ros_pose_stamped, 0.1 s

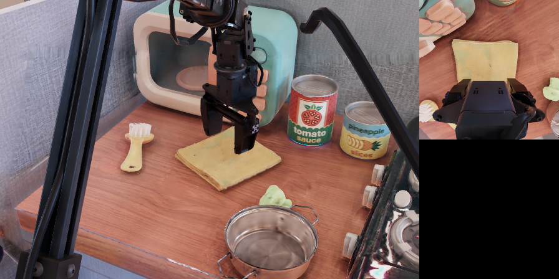R 395 53 47, -2 -1 -100, -42 -91 2, 51. Camera -151 -194 431, 75 38 -55, 45 -89 0
pose: {position: {x: 0.3948, y: 0.0527, z: 0.0466}, orientation: {x: 0.977, y: -0.213, z: -0.010, w: 0.009}}
gripper: {position: 0.0506}

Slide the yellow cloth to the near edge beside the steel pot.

pose: {position: {x: 0.3953, y: 0.0522, z: 0.0411}, orientation: {x: 0.977, y: -0.215, z: -0.007, w: 0.008}}
